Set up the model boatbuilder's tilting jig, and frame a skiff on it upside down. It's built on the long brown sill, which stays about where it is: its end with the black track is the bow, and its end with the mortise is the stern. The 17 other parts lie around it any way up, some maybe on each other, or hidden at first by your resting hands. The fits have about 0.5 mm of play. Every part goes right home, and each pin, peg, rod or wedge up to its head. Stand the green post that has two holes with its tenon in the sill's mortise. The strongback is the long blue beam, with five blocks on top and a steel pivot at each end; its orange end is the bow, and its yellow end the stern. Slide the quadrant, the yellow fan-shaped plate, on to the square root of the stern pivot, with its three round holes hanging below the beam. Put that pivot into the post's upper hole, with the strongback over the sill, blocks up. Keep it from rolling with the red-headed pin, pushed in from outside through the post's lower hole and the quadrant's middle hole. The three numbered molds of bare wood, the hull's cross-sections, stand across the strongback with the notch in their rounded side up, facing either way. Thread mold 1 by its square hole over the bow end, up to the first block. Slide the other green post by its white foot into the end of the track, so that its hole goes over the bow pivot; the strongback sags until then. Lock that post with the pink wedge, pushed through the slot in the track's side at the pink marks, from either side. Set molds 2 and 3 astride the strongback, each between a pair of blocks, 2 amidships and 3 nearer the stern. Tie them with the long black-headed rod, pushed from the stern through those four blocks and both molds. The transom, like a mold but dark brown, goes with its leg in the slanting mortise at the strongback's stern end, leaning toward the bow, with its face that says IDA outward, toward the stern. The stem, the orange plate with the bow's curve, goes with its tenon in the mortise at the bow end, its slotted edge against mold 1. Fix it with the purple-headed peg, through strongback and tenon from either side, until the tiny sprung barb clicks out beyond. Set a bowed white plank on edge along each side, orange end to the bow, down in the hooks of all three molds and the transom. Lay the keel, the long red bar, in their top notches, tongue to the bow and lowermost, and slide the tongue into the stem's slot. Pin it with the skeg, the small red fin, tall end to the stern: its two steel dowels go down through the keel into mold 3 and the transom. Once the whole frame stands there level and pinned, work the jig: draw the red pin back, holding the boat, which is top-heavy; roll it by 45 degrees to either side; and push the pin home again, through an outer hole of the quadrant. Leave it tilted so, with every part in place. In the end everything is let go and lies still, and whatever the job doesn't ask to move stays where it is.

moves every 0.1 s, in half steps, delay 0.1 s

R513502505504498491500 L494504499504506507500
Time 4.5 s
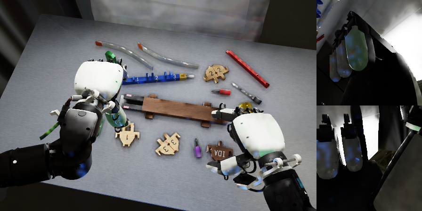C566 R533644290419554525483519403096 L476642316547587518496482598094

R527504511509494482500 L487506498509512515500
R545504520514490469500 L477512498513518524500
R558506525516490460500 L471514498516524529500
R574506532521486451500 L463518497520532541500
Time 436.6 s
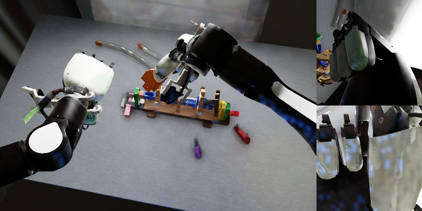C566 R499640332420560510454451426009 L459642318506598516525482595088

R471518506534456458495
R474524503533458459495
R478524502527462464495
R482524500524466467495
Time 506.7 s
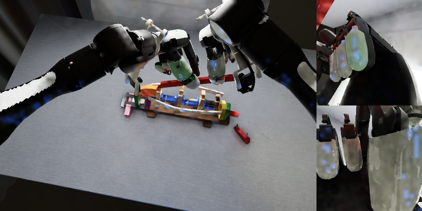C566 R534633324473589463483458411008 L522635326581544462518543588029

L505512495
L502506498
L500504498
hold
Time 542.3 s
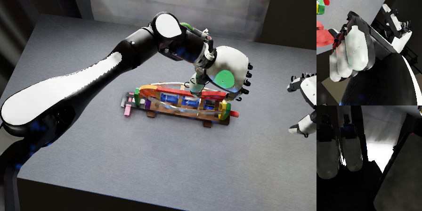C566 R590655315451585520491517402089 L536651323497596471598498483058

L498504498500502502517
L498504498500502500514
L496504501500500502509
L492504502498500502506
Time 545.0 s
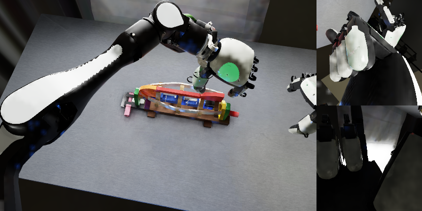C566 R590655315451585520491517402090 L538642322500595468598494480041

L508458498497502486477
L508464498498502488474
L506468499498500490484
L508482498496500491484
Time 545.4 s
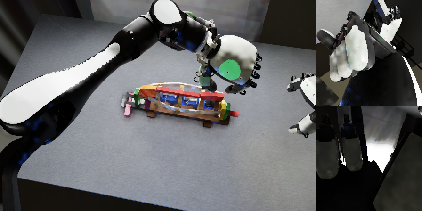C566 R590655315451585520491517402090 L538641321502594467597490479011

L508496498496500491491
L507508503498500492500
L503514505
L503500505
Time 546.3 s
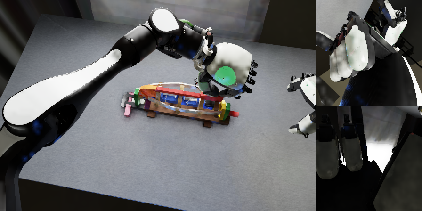C566 R590655315451585520491517402090 L539646321504594466597487478000

L505480505
L503488504
L500496502
hold
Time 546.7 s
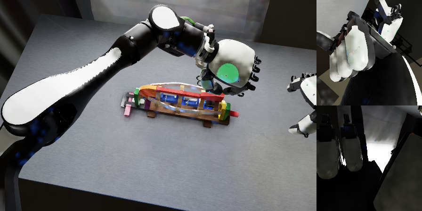C566 R590655315451585520491517402090 L539644321506594466597486478000

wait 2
R494500501500502502500 L496484501
R488502502498504502500 L492468500498496498500
R476506505497506505493 L480462504493480495514
R464508505493506507493 L469466508487466495507
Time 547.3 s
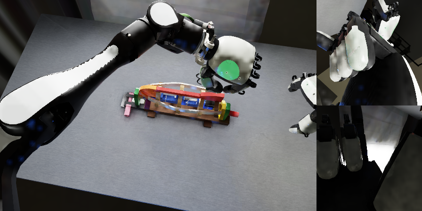C566 R589656316453586520488516402089 L538638320511592462598484488001

R456512505492506512486 L444476515483452495507
R450512506491506514488 L429482520482442493507
R451514508488506513482 L413490524482436491510
R447512509489506516487 L405498523482434491509
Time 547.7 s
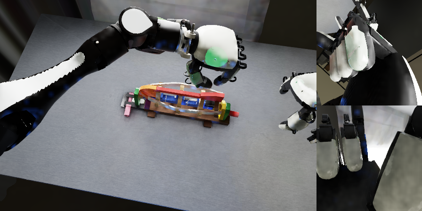C566 R583658317451585517484510402074 L529634323529585457595480523004

R445512509487506519482 L400510522484432491513
R451512508487504515487 L398516520486432491511
R449510508487506517482 L399520516485432489514
R449512508487506517487 L399522516487432488511
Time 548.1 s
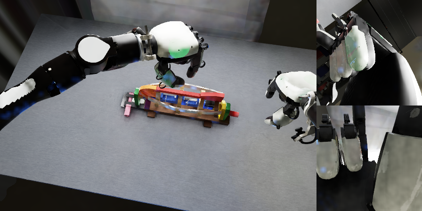C566 R574661318445583511482500402053 L512636327554577466573478565013

R449514508485504517482 L402526511487432486513
R451514510485504517487 L408530508489432484511
R453516509483506518493 L418534510498442488509
R455520507483504516500 L432536507498448490507
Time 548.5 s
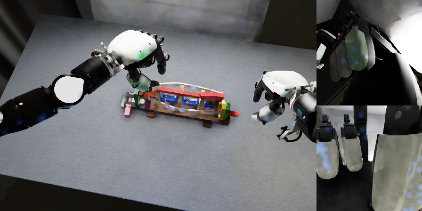C566 R565665319438578502480487403036 L494641330575566492529479593021

R460522506482504514500 L454536503496454491506
R466526505484502509500 L469536498494462489505
R474528503491504508500 L491538496496476491500
R480528502 L504542497497484496500
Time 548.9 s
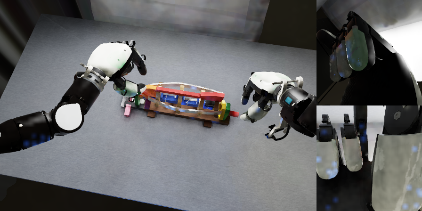C566 R560668320432573498479478405036 L488646331580560508505480598022

R493528497 L513542495498494500500
R497524496 L521538494
R498514498 L514526497
R500506498 L506512499
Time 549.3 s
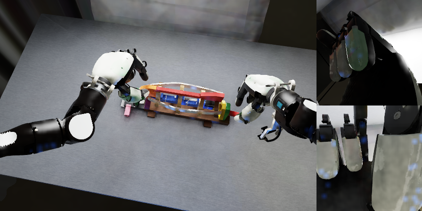C566 R558672320433574497480478405036 L491652331579560510502481598022

L500504500
hold
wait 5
R498508500 L505510503492496502500
R496514501 L507516507484492503500
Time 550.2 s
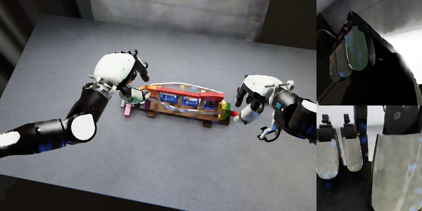C566 R558673320433574497479478405036 L490654331578562510501483598022

R496516499 L514512507484492499500
R496510501 L515504503489498496500
R496510501 L513506502
R496512501 L509508502
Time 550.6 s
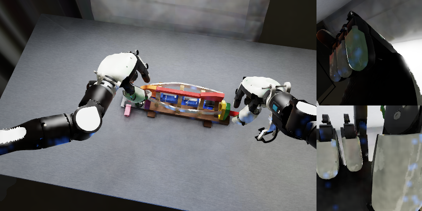C566 R557675320433574497480478405036 L492656332578562508498490600022

R498514498 L508510500
R496512499 L508510498
R498512500 L506510499
R498508500 L504508499
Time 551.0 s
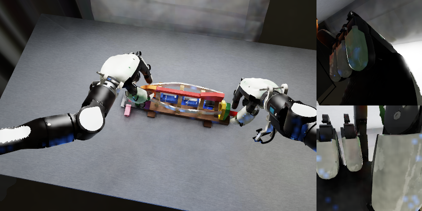C566 R556677320433574497480478405036 L493658332578562507498491600022

R500506500 L502506500
R500504500500498500466 L500504500500500502476
R500502500500498500466 L500502500500500502476
R500502500500500500481 L502502500500500500487
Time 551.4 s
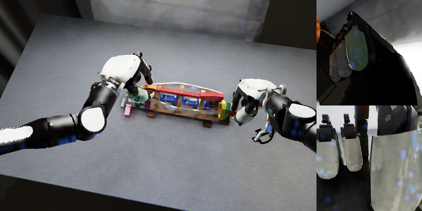C566 R556678320433574496481478404014 L493658332578562507498490600010

R500500500500500500490 L500500500500500500493
R500500500500500500490 L500500500500500500493
R498500500500500500490 L500500500500500500493
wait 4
R504500499
R510500498
R514500497
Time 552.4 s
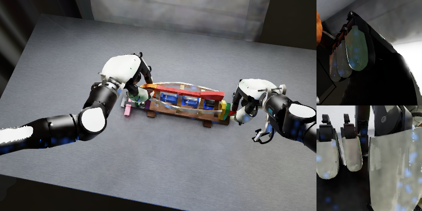C566 R556678320433574496481478404014 L493658332578562507498490600010

R516502497
R520502496
R520500496
R520500496
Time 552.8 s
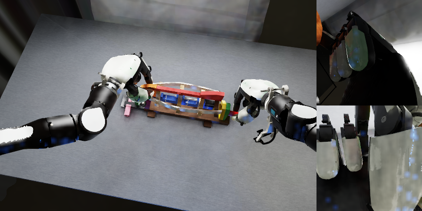C566 R558678319433574496481478404014 L493658332578562507498490600010

R520500496
R514502497
R510500498
R506500499
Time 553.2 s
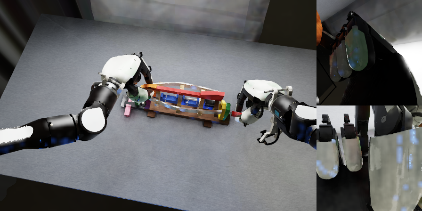C566 R560678319433574496481478404014 L493658332578562507498490600010

R506500499
R506500499
R506500499
R504500499
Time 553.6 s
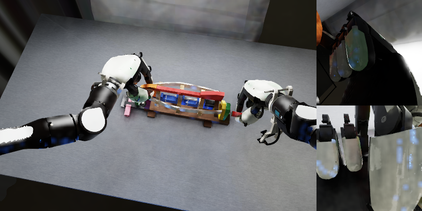C566 R560678319433574496481478404014 L493658332578562507498490600010

hold
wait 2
L500500502494500501493
L501500504486500503493
L502500510482500504493
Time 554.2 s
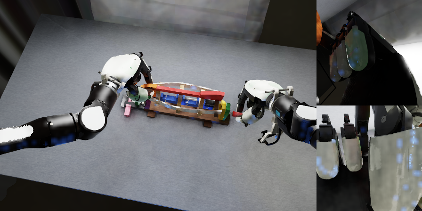C566 R560678319433574496481478404014 L493658333577564504498496600010

L502500512478500502493
L503500514476500503493
L503500516474500503493
L503502516472498502493
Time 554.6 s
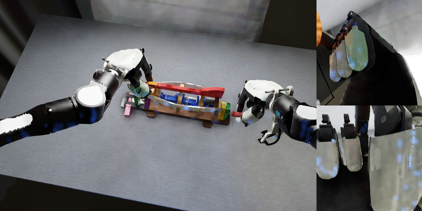C566 R560678319433574496481478404014 L494658335575566492499513599010

L506502517470498502493
L506504517470498502493
L504504518470496502493
L504506518468496504493
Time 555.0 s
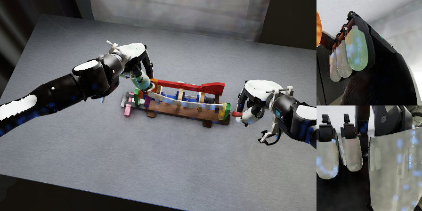C566 R560678319433574496481478404014 L494659337573565480500530595010

L504506518468496504493
L506506517470494504493
L503506516473496506493
L505508513475498505493
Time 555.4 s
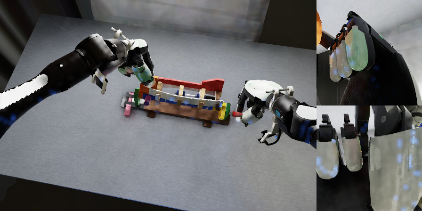C566 R560678319433574496481478404014 L494660339571562467498549587010

L505508513475496505493
L504506511478496504493
L504506509482498504493
L504504507490498502493
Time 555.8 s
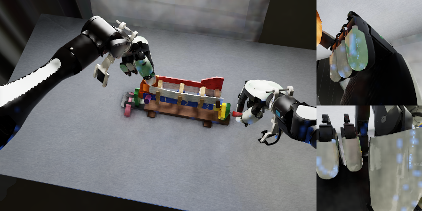C566 R560678319433574496481478404014 L495662341569559458496561579010

L503502505
hold
hold
hold
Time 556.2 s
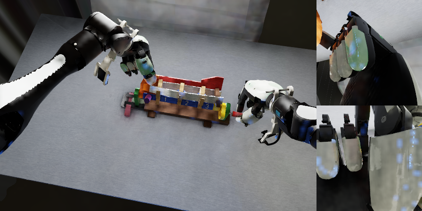C566 R560678319433574496481478404014 L495662341569558458495563578010

R494500501
R490498502
R486498503
R487498505
R489498504
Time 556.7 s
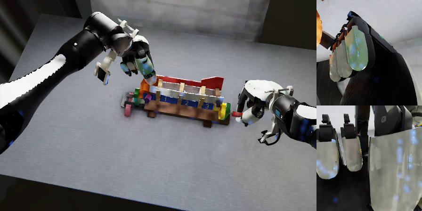C566 R560678319434575496480478405014 L495662341569558458494563578010

R488500502
R490500502
R493500504
R493500504
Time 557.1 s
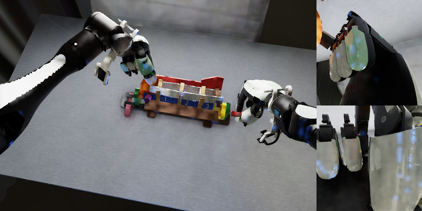C566 R560678319434575496480478405014 L495662341569558458494563578010

R492500502
R494500501
R496500501
hold
hold
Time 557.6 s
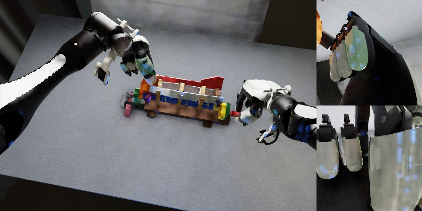C566 R559678319434575496480478404014 L495662341569558458494563578010

hold
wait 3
R496500501
R492500502
R488500502
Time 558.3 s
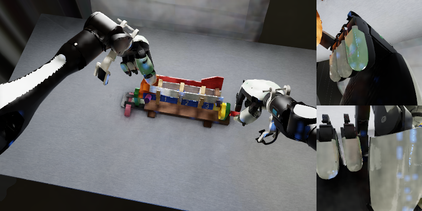C566 R558678320434575496480478404014 L495662341569558458494563578010

R488500502
R486500501500500502490
R484500501
R490500500
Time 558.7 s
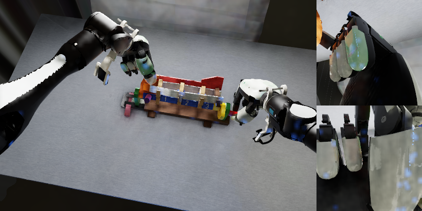C566 R556678320433575497480478404014 L495662341569558458494563578010

R496500499
hold
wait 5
R498500500498498502516
R498502500498498502516
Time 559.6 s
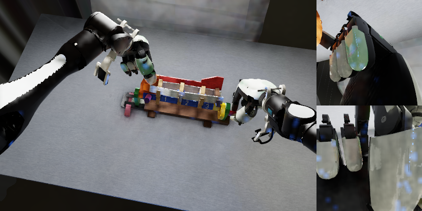C566 R556678320433574496481478404015 L495662341569558458495563578010

R498500500500500502512
R502500500500500500507
R508500500500500498506
R504500501500500500505
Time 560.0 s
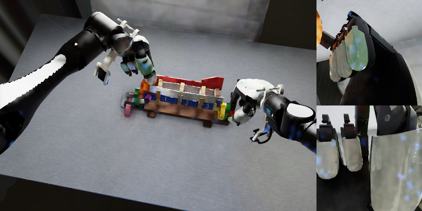C566 R555678320433574496481478404020 L495662341569558458495563578010

R502500500500500500505
R502500500
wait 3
R506490501
R511480502
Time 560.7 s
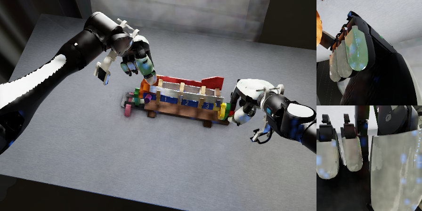C566 R556677320434575495482477404021 L495662341569558458495563578010

R515466503501504504500
R517458505502506508500
R538482505498514531491
R558508507496522550491
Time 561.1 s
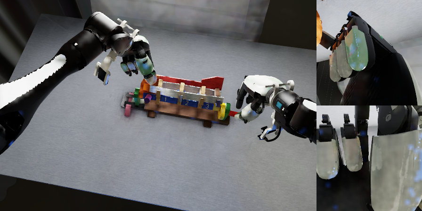C566 R557671321424565498480475405020 L495662341569558458495563578010

R582544502490524541488
R576556505489534539490
R533538502490530541489
R505522493491518535495
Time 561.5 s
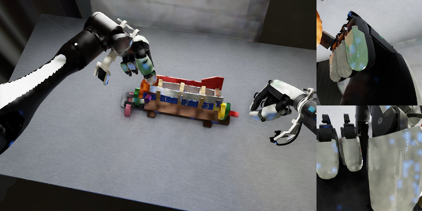C566 R572679321410543510471461412001 L495662341569558458495563578010

R481506498496506519500
R470502502499500506500
R476500503
R484500501
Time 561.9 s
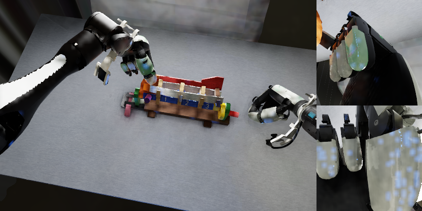C566 R568680321407535512473457414000 L495662341569558458495563578010

R494500499
hold
hold
R496502499
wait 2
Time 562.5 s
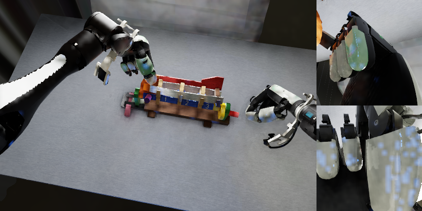C566 R568680321407534512473457414000 L495662341569558458495563578010

L500500498500500500517
L500500498500500500517
L500500500500500500512
L503498495498500500508
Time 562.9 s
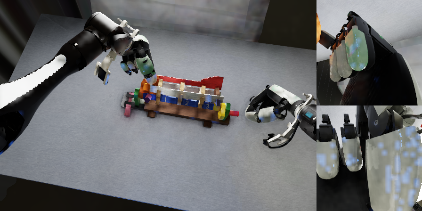C566 R567680321407534512473457414000 L495662342569559459494561579015

L503498495498500500506
L501498496498502500505
L502498498498502500505
L500500498500500500505
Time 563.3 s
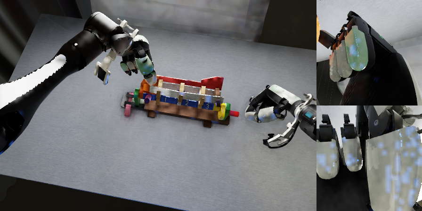C566 R567680321407534512473457414000 L495662342569559458494562578017

L500500500500500500505
L500500500500500500505
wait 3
R514498497502498500514 L485488509
R529500492504498497506 L473476516
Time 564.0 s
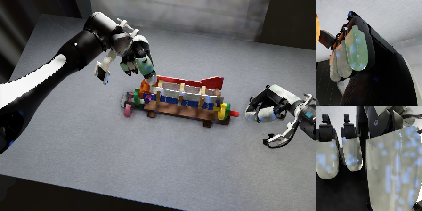C566 R567679321406533512474457414000 L494662341569559457495563578018

R539494492508492488513 L455466517511504506513
R542486494511486482513 L444460517523508512513
R542472496518480476527 L434460495537516521529
R540464494521476473524 L432462475547522529526
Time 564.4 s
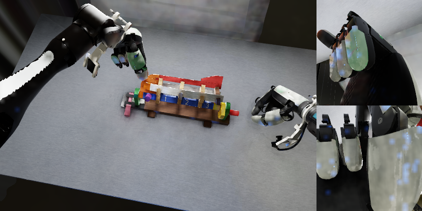C566 R575678318412547504479469407015 L483655343556574464495547588034

R536454495524474475538 L433466452549528533538
R531452494525472473531 L435468440549530533530
R531452494525474473540 L433472432552528534540
R527450494525474474533 L432472428554528534531
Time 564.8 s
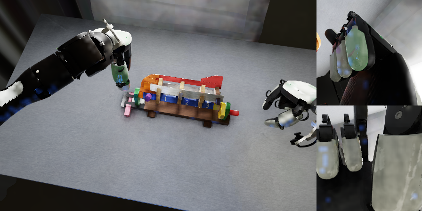C566 R582670317423564497494488401050 L471648333530594487506512599069

R525452495526474476540 L439478429545526532528
R523452493526476476531 L446480433538522527519
R523456493526478476527 L455482448531516522513
R519458494524480479518 L460484455524514520508
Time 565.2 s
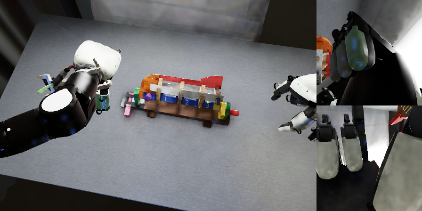C566 R586663316435576497510504401080 L463644323514599507518490598086

R517462493521482482512 L471488465517512515506
R515464493519484484508 L478492472513508512505
R513472495516488487506 L487496484507504507505
R509478496512490489505 L495500493
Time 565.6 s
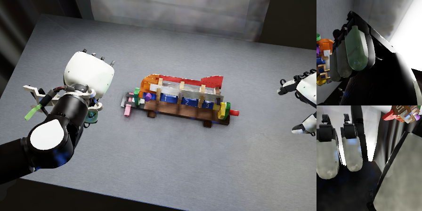C566 R589657315446584501522515404088 L459642318507598516524482595088

R505488497507494495500
R502494498
hold
hold
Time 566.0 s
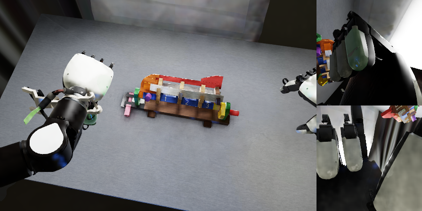C566 R589655315447585502525518405089 L459642318506598517524482595088

hold
hold
hold
hold
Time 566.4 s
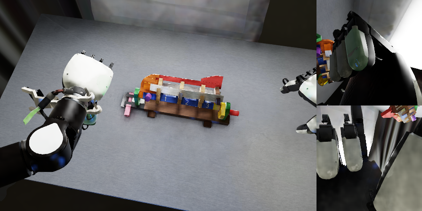C566 R589655315447585502525518405089 L458642318506598517524482595088

hold
hold
hold
hold
